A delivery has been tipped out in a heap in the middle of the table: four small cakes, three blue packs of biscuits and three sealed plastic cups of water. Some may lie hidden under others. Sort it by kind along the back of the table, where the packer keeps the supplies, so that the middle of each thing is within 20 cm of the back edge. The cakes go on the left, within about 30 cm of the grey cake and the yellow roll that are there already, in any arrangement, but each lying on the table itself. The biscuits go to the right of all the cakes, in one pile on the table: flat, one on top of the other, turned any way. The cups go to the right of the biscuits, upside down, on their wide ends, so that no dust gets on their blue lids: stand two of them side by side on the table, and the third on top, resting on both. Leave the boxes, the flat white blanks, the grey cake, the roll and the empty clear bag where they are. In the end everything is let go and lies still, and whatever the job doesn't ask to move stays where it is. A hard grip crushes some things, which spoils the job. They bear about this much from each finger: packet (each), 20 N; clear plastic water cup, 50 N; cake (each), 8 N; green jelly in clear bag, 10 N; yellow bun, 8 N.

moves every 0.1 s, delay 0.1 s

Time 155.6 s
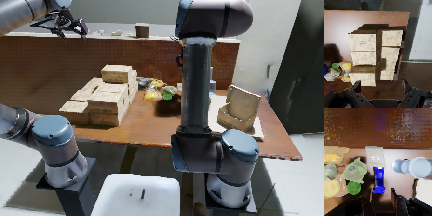C533 R539620535500600500599500487044 L406560476506589546401501510087

hold
hold
hold
hold
hold
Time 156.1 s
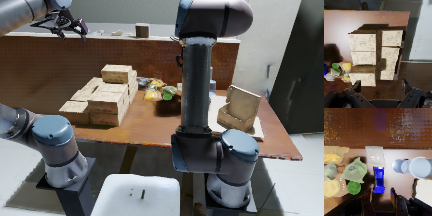C533 R539620535500600500599500487044 L406560476506589546401501510087

hold
hold
hold
hold
hold
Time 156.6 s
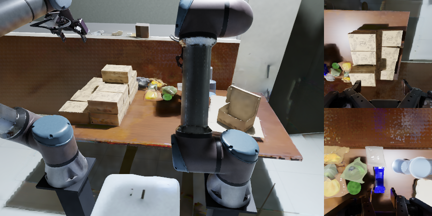C533 R539620535500600500599500487044 L406560476506589546401501510087

done
